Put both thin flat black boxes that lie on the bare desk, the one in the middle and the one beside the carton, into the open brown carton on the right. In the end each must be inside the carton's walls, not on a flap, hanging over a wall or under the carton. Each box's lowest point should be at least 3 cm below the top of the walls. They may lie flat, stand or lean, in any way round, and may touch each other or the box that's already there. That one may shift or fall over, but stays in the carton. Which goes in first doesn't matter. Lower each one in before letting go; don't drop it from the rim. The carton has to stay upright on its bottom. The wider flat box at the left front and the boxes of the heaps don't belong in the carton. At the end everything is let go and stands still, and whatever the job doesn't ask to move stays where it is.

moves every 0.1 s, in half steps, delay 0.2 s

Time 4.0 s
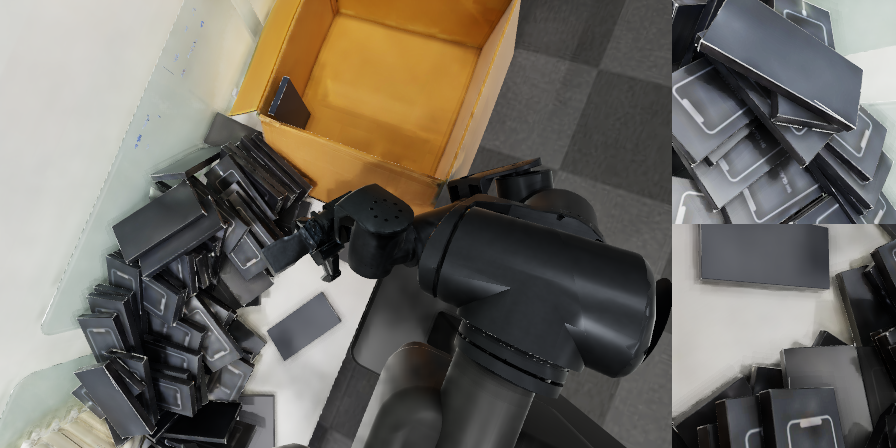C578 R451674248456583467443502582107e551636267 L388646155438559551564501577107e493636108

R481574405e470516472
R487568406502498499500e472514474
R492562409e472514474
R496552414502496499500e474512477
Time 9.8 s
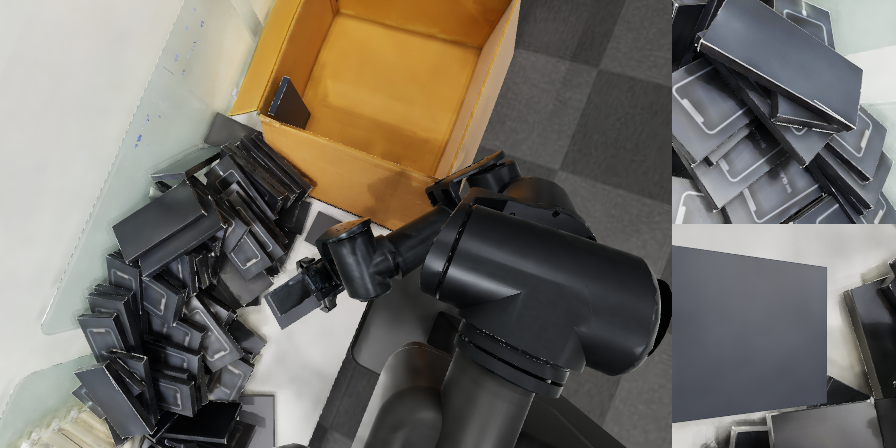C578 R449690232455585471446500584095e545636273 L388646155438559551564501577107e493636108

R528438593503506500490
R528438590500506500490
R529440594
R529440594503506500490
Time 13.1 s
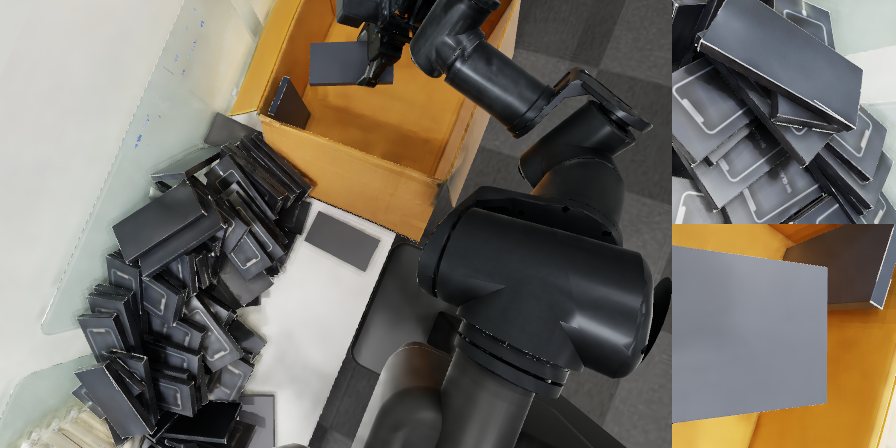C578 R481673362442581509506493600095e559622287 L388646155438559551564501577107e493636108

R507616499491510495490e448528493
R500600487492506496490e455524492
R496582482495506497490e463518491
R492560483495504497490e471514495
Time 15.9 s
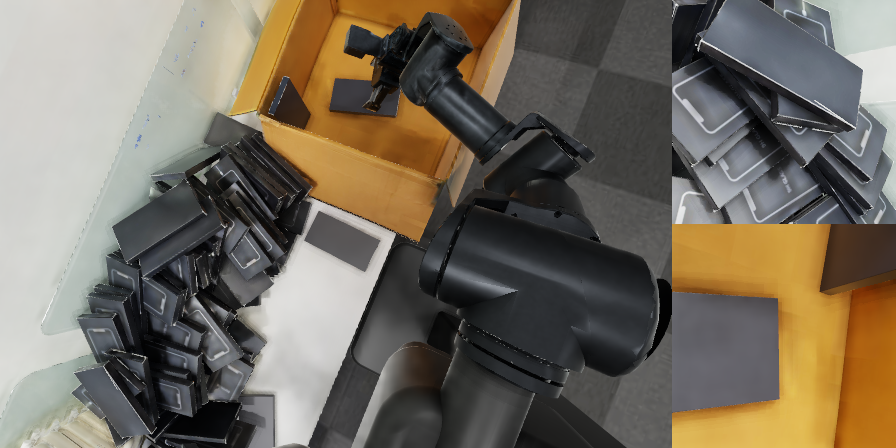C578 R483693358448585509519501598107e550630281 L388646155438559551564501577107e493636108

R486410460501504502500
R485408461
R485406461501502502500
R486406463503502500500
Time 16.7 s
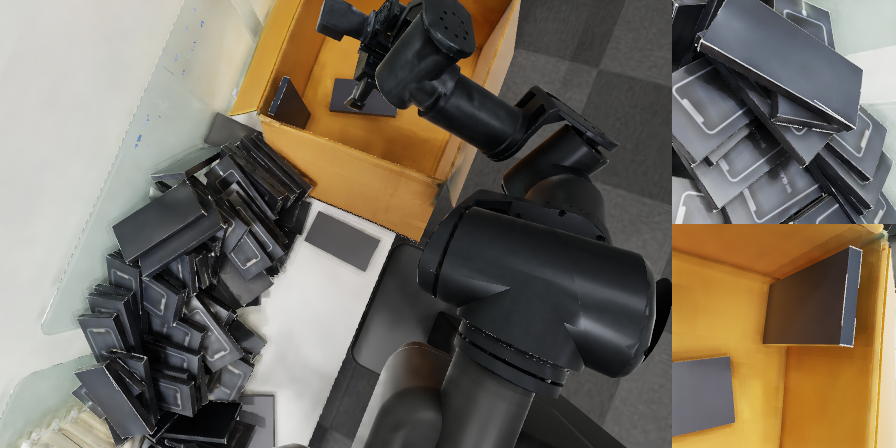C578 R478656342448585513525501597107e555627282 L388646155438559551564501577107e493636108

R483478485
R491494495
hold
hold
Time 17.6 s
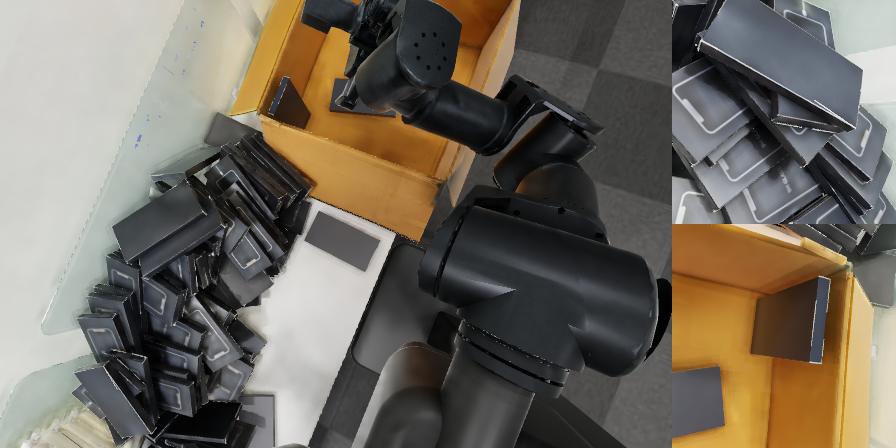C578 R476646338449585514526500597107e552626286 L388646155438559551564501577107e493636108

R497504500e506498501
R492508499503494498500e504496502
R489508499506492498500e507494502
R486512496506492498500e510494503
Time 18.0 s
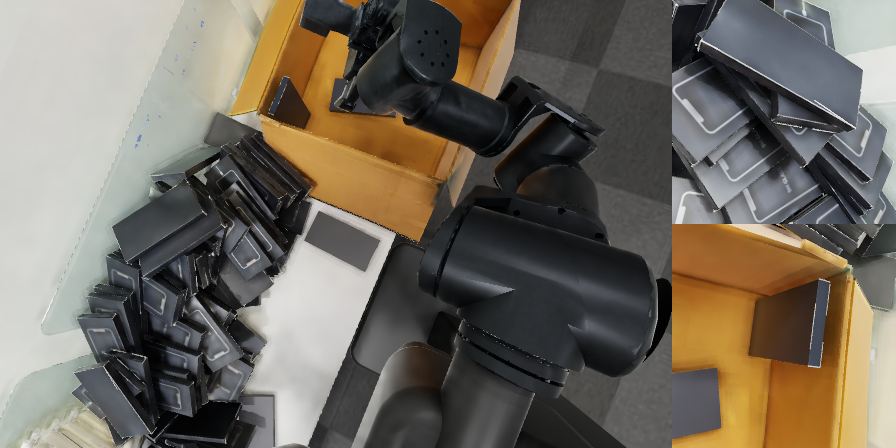C578 R475647338449585514524499597107e553626286 L388646155438559551564501577107e493636108

R484512492507492499500e511494501
R480512491507490499500e511492501
R477512487508490501500e512492503
R475512484508490501500e512490503
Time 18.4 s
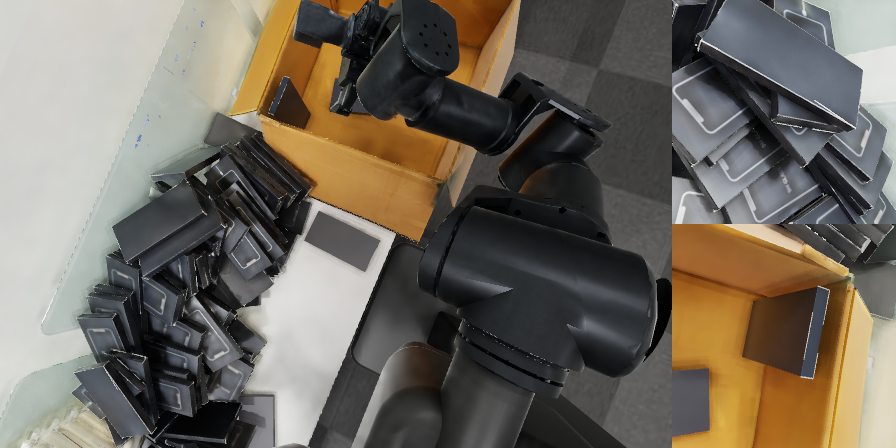C578 R472650337449585515519495598107e554625286 L388646155438559551564501577107e493636108

R474510480508488501500e514490504
R470510475508488504500e514490504
R468510469507490505500e515488503
R467508465508492507500e514488504
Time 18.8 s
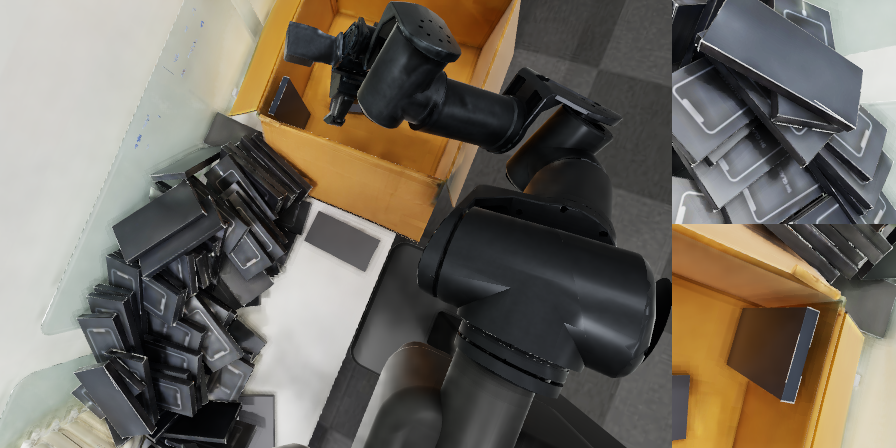C578 R466652333446583515512489599107e556623287 L388646155438559551564501577107e493636108

R467504462506492508500e514488504
R470504455503492508500e514488504
R470502452503494508500e515486506
R472500446503494508500e515486506
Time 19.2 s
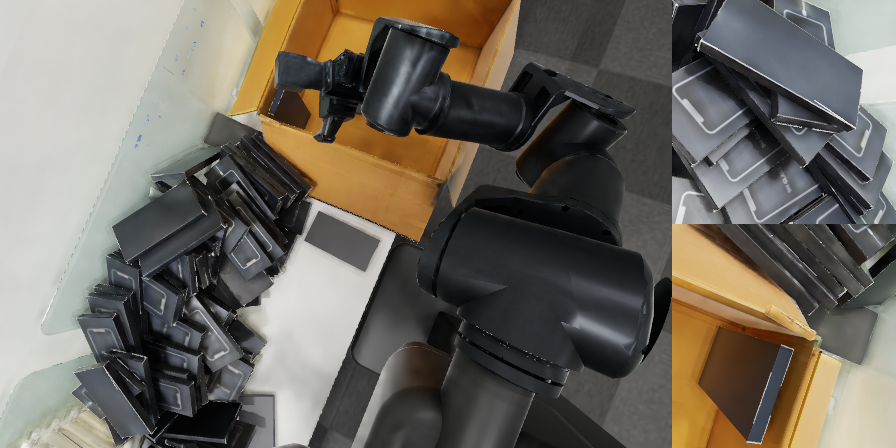C578 R459653326441580516507486599107e559621288 L388646155438559551564501577107e493636108

R475498443502496509500e515486503
R480496439499498508500e515486503
R486494440496500508500e515486503
R490492442496502508500e514486504
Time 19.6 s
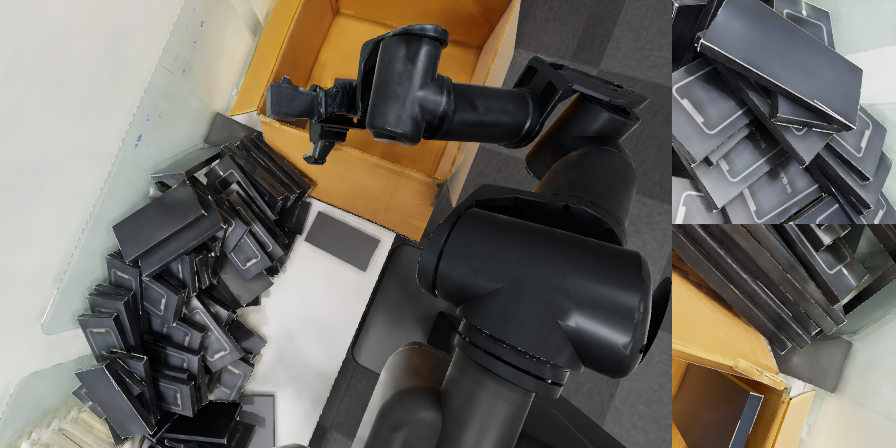C578 R453653315436576515505485599107e561618289 L388646155438559551564501577107e493636108

R497494441497504505500e514486504
R502494442495506504500e512486506
R507492444491506502500e512486506
R512492447492508499500e509486505
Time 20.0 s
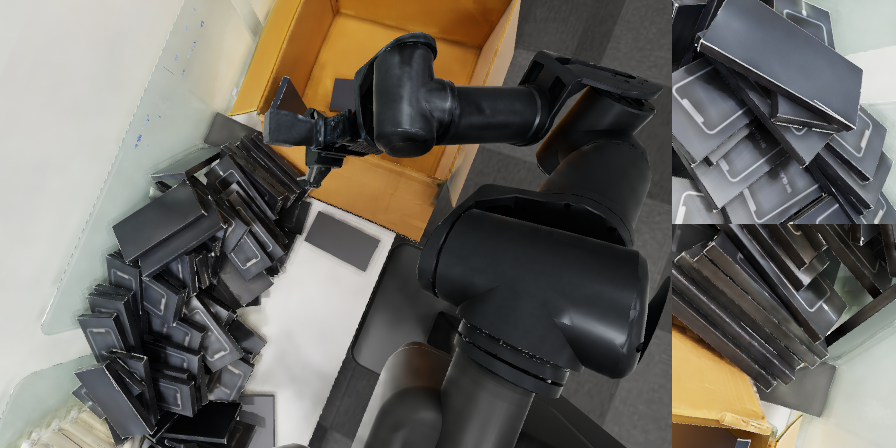C578 R451652303433573515509488599107e563616290 L388646155438559551564501577107e493636108

R516492452493508498500e509486505
R520492451493508498500e511486504
R524494456492508496500e511488504
R526496459491508492500e508488504
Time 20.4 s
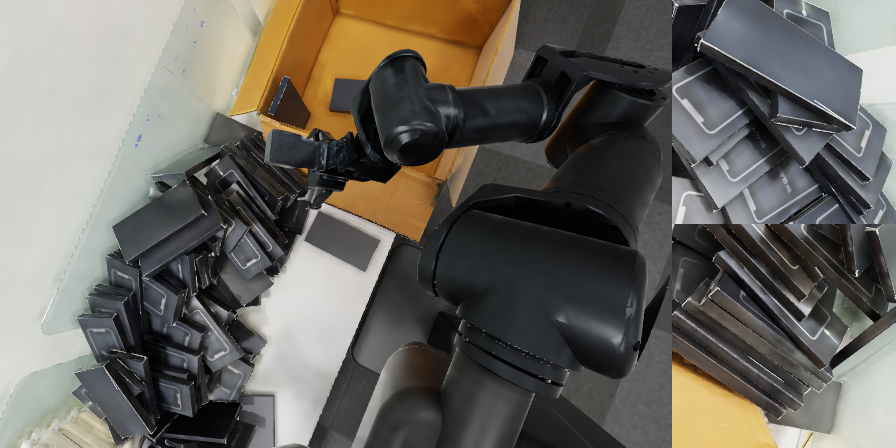C578 R454650292434574515514493599107e565613292 L388646155438559551564501577107e493636108

R528494465493508491500e505490506
R526494469494508492500e505490503
R527496473494508492500e507490502
R527498476495506491500e507492502
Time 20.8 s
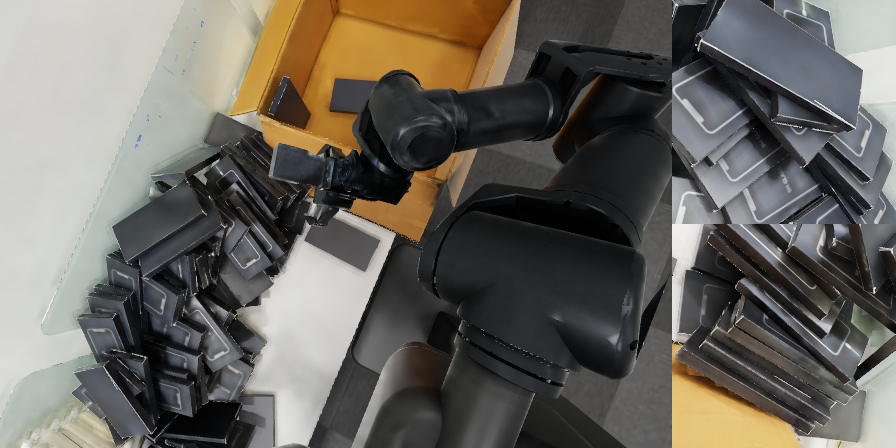C578 R459649284439578514520498598107e566611293 L388646155438559551564501577107e493636108

R525496480497506492500e504492502
R521496481497504492500e504494502
R517498486497504492500e502494503
R511498491e503496500
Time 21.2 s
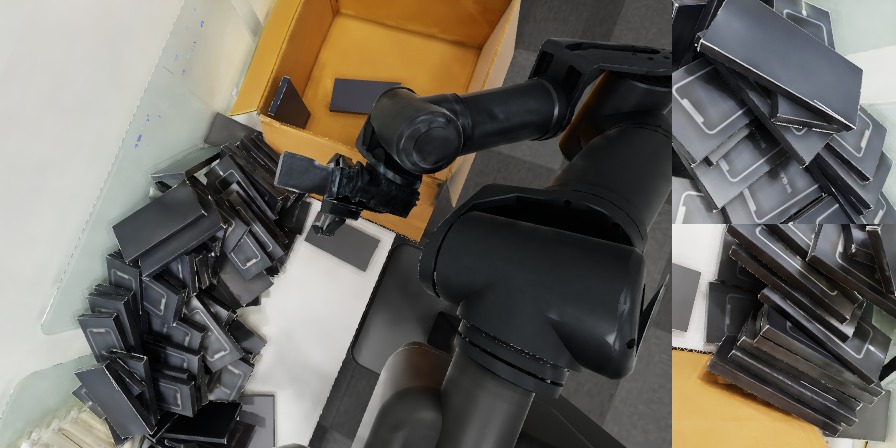C578 R464648280445582514524499597107e567610293 L388646155438559551564501577107e493636108

R506498495e504498499
R506498498e502498499
hold
hold
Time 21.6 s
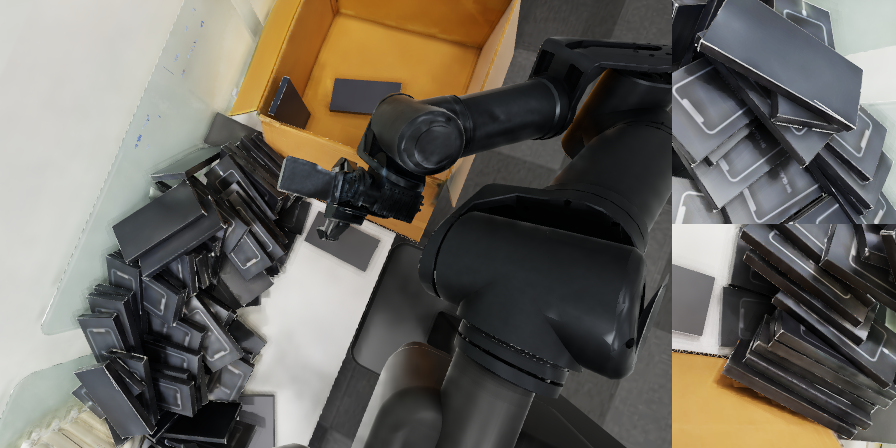C578 R467648278447584514525500597107e568609293 L388646155438559551564501577107e493636108

hold
hold
R500506500499504498500e498500501
R498524501498508497500e500504497
R499550498493512495500e503510490
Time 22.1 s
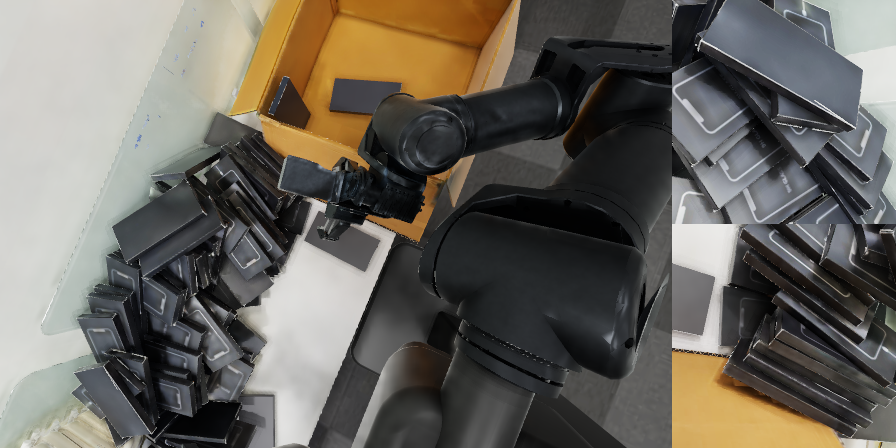C578 R467648278447584514526500597107e568609293 L388646155438559551564501577107e493636108

R502574496492516493500e506514482
R511596489491518492500e510518474
R521614475491520489500e512520467
R531624462494518489500e514520463
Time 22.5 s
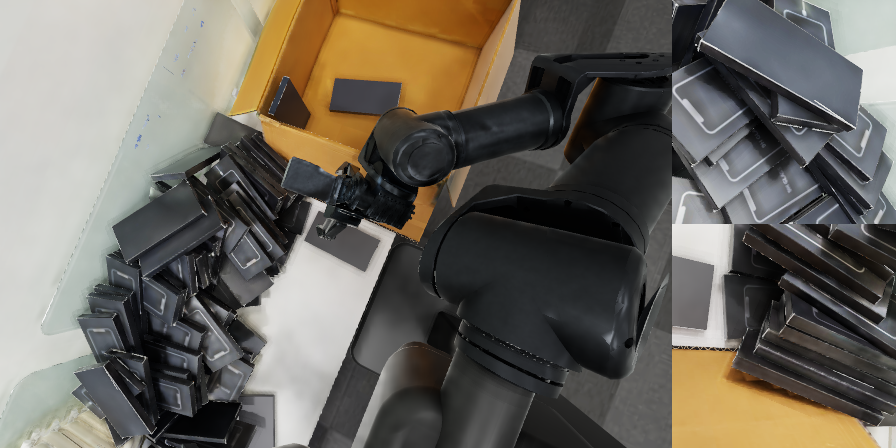C578 R466659279450585518535501594107e569611291 L388646155438559551564501577107e493636108

R540624448495514491500e516518462
R551620432495510491500e516516459
R555610421495504491500e516516459
R553594415498498494500e515514460
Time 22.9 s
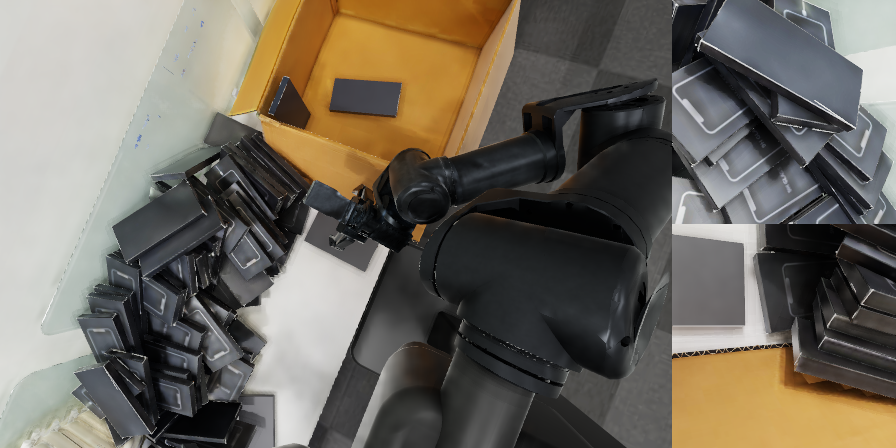C578 R471682274457587523547501588107e571615284 L388646155438559551564501577107e493636108

R548574416e514510466
R544556420498496497500e513506472
R535538434497494500500e511504479
R522522460e507500487
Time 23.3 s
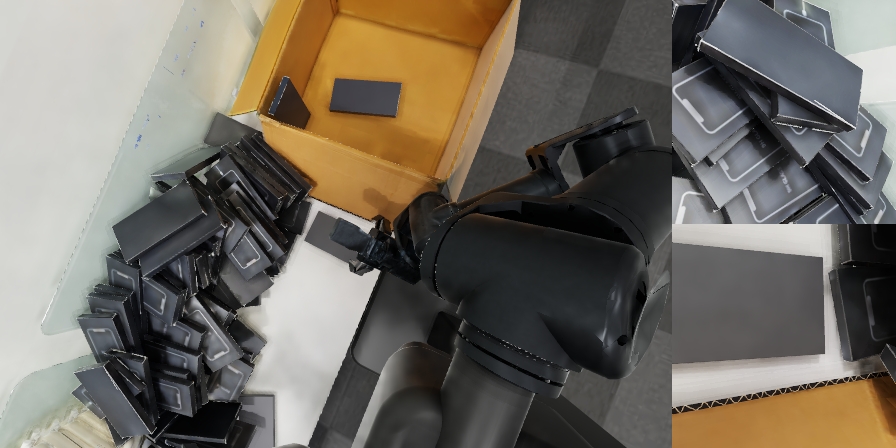C578 R480699259458588523547499588107e574617277 L388646155438559551564501577107e493636108

R514510482e503500495
R505504493
R502502496
R503502498
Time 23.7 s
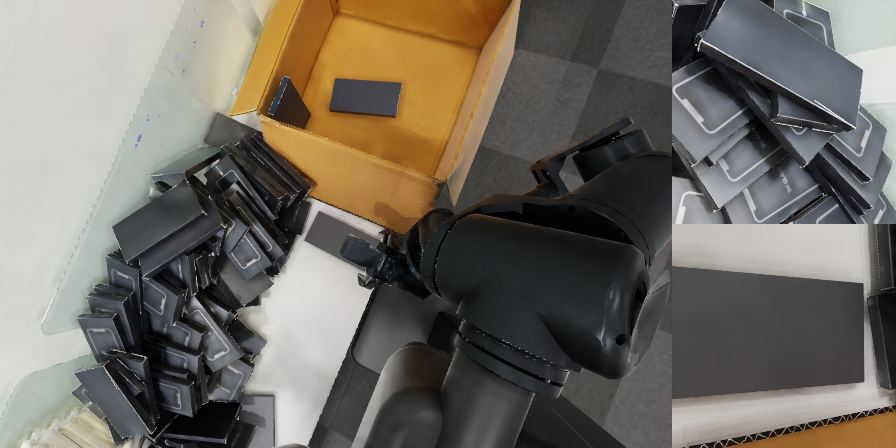C578 R483703252458588521545500589107e575618274 L388646155438559551564501577107e493636108

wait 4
R491506505
R482512509
R473514511
R472514512
R479508509
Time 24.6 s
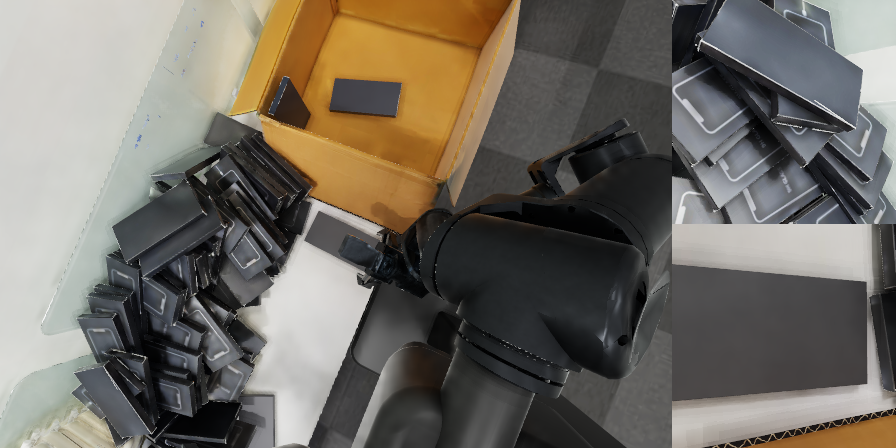C578 R482704253458588521545500589107e574619274 L388646155438559551564501577107e493636108

R479508509
R477512510
R474514513
R473514514
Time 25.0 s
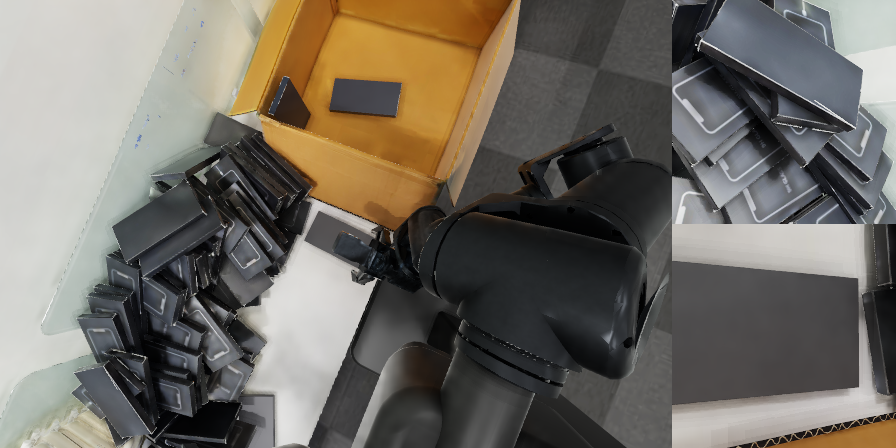C578 R478707255458588521545500589107e571622273 L388646155438559551564501577107e493636108

R481508508
R484512505
R485520504
R483524508
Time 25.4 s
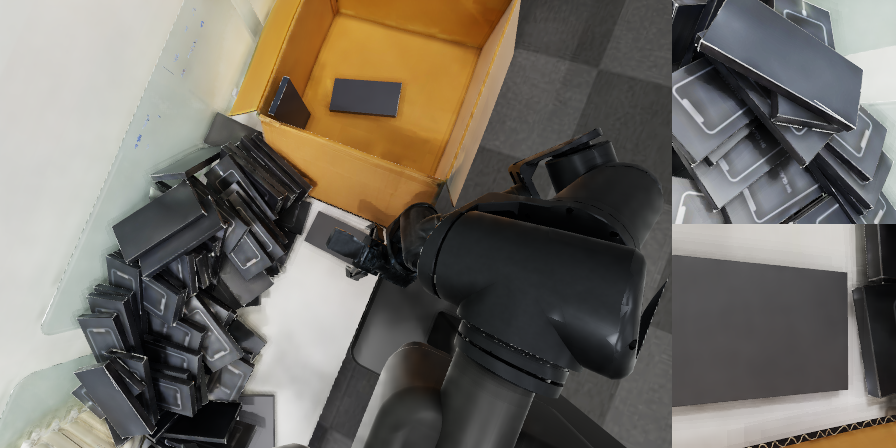C578 R474710257458588521545500589107e568624273 L388646155438559551564501577107e493636108

R485518507
R488514504
R490512503
R490510503
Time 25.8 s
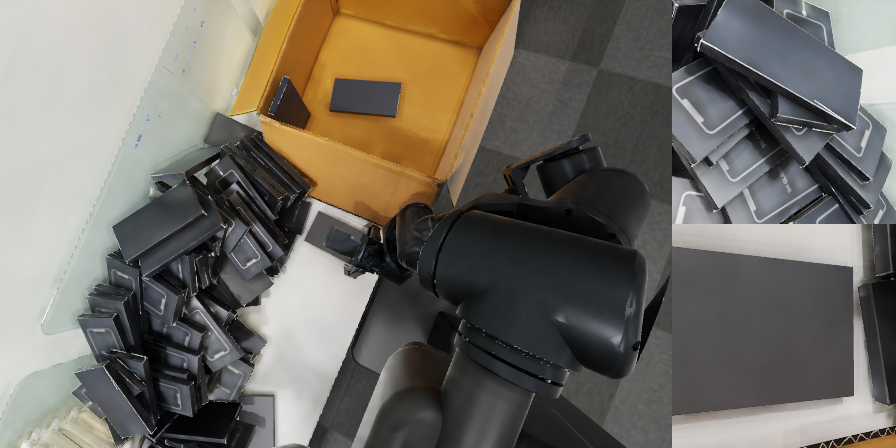C578 R473714258458588521545500589107e566626272 L388646155438559551564501577107e493636108

R490508503
R492504503500500500489
R494500502500500500489
R496500501501500502492
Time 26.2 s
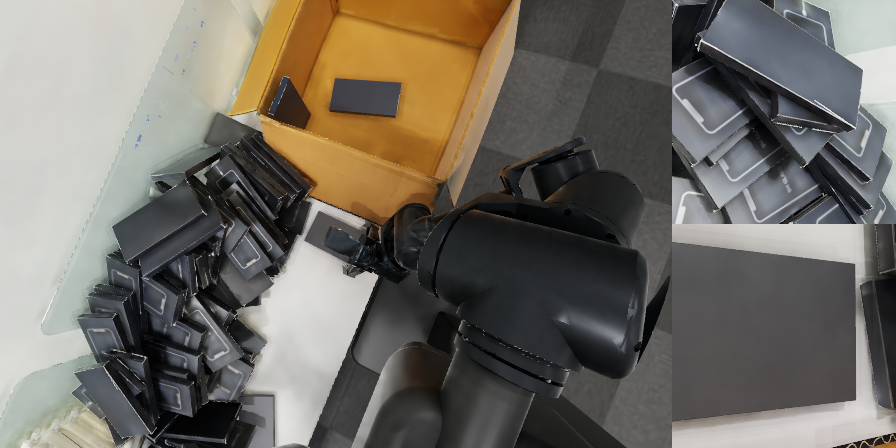C578 R471716258458588521545500589106e564627272 L388646155438559551564501577107e493636108

hold
hold
hold
hold
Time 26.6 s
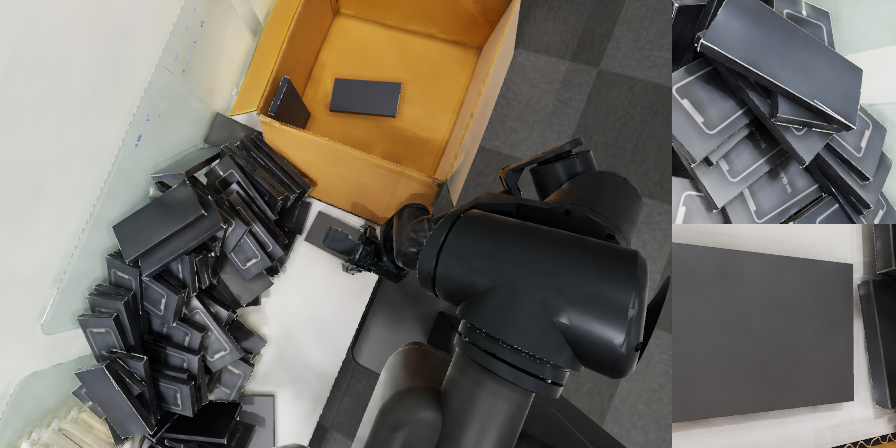C578 R471716258458588522545500589097e564628272 L388646155438559551564501577107e493636108

R498496501500500500460
R498494501500500500460
R500496500500500500460
R500496503500500500460
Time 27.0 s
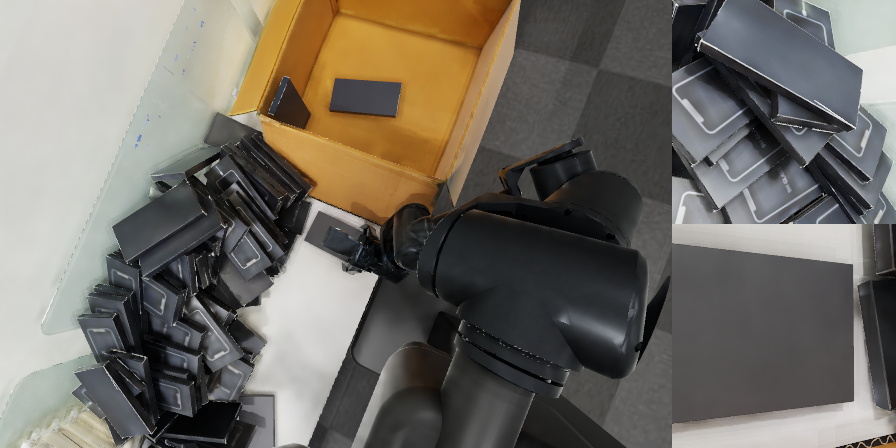C578 R471716258458588521545500589095e564627272 L388646155438559551564501577107e493636108

R519456495500500500460
R536416487
R544400501500494500490
R543400522500488500490
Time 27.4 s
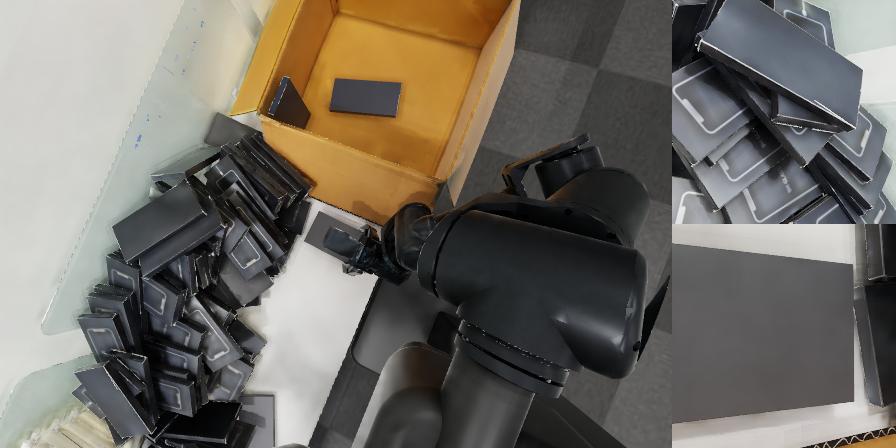C578 R473710257458588521545500589095e566625274 L388646155438559551564501577107e493636108

R538398544503486500490
R536398548504486499490
R523404558504486499490
R515406564503484500490
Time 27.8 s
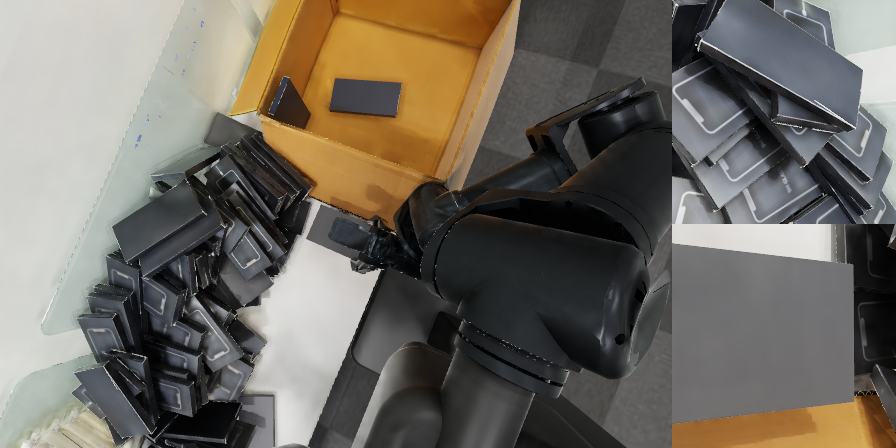C578 R480690261456588517539502592095e574609286 L388646155438559551564501577107e493636108

R498414575504484499490
R492422577504484499490
R477428587506486501490
R472430594504488499490
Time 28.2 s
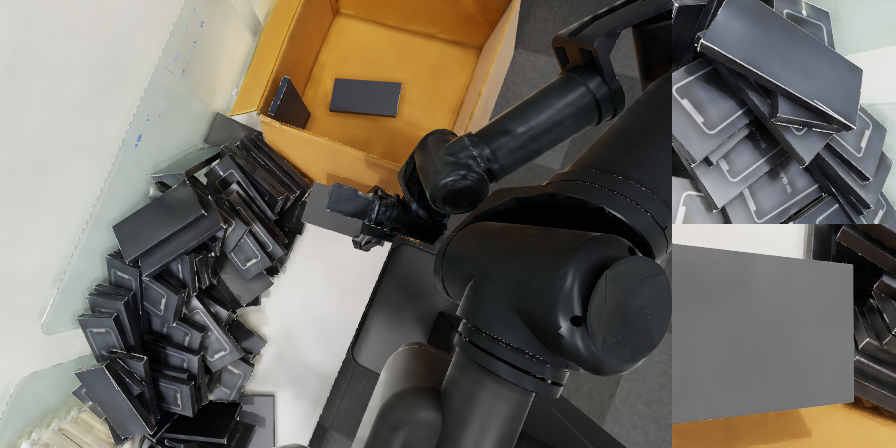C578 R481671274455588512529502596095e574589300 L388646155438559551564501577107e493636108

R463430598504488502490
R458428602505490503490
R457428600505490503490
R457426598505488503490
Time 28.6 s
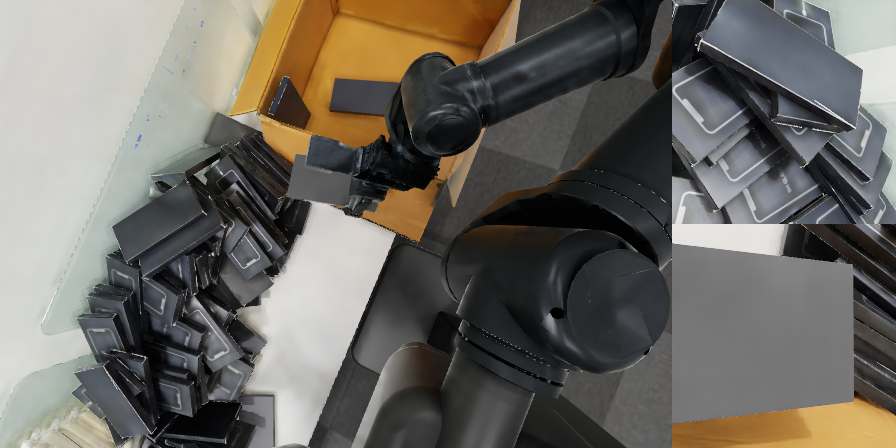C578 R477658290455589507519502598095e574581302 L388646155438559551564501577107e493636108

R456426596505490503490
R456426596504490505490
R470452559502494503490
R484478525
